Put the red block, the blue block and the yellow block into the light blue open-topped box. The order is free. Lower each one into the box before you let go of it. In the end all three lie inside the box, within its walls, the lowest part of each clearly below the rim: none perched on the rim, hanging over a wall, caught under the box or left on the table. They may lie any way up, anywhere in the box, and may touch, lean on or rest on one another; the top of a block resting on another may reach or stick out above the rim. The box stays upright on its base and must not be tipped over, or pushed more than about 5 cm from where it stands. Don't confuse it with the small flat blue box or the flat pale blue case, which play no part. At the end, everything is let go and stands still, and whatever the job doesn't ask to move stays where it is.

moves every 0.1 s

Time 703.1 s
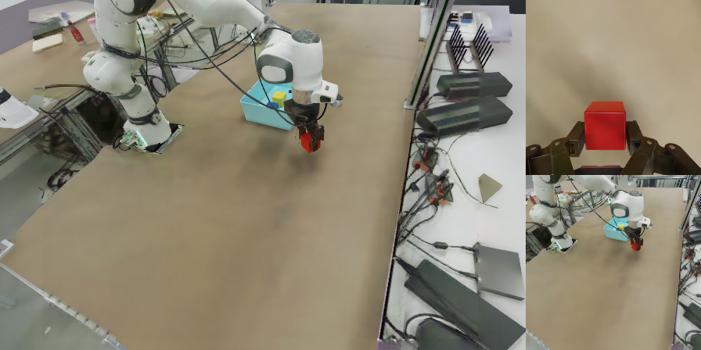C548 R520659428503600502548500413051e416538462

R474434573498487504490
R470450582498486504490
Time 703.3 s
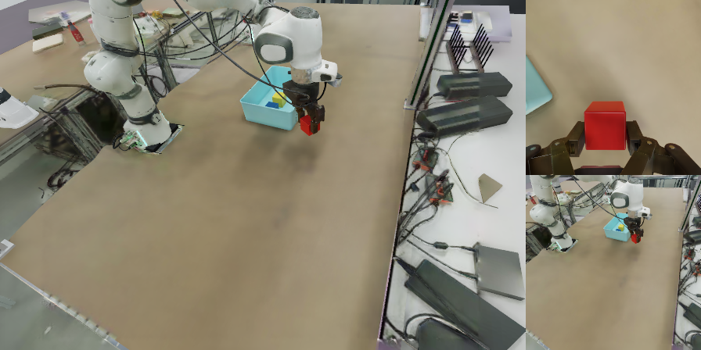C548 R521650440503600503555500416051e411533466

R468462585497485504490
R467473584497486504490
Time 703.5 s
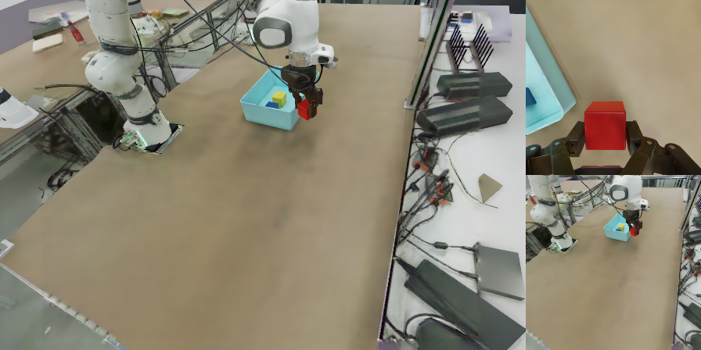C548 R520646455503600503562501422051e408530470

R467479583496486504490
R468485581495486503490
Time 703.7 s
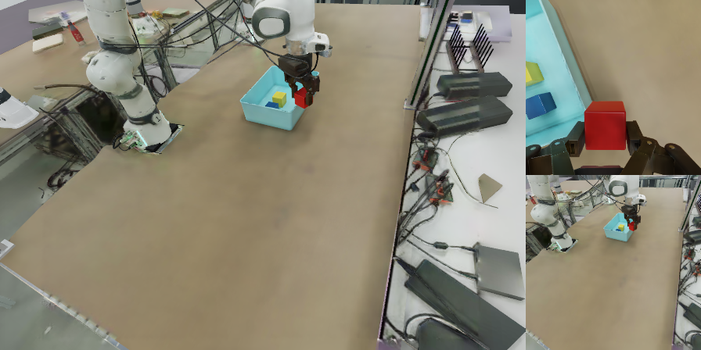C548 R518644469502600504569502428051e406528473

R470488580495486503490
R471491579495487502490
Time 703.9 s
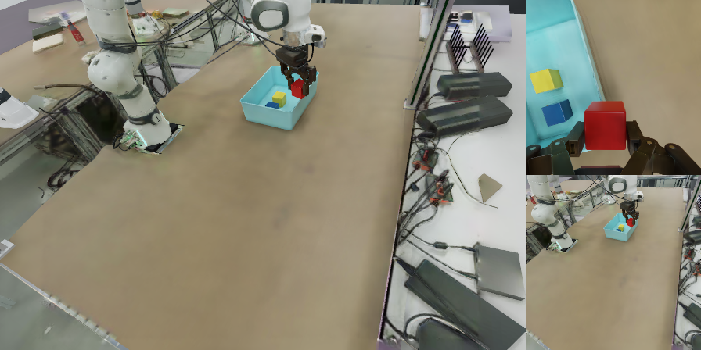C548 R516644484501600504575502434051e405527477

R473494578495488502490
R475500576495488501490
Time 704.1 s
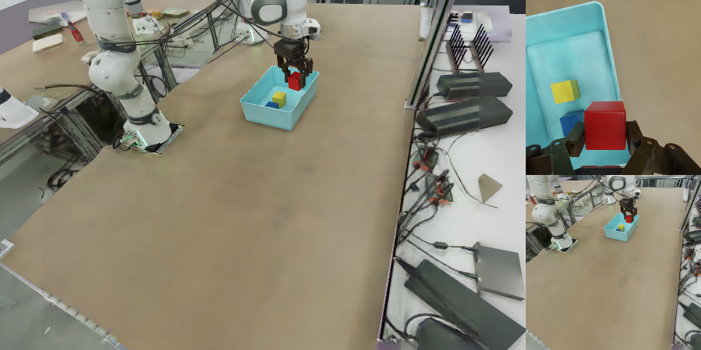C548 R514644498500600504580502440051e404527480

R478504575495489501490
R481514572495490500490
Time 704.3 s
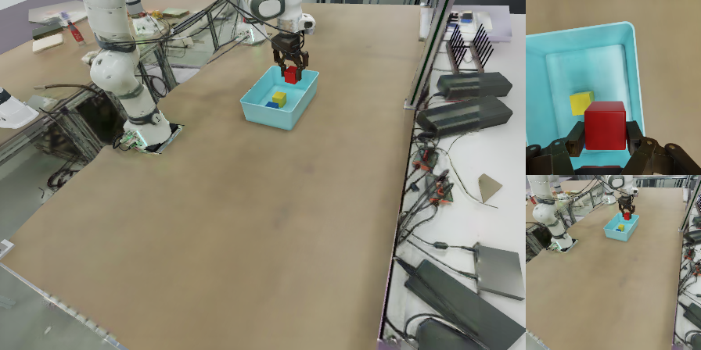C548 R511645512499600504584503446051e405527483

R486524570495491500490
R490536560495493499490
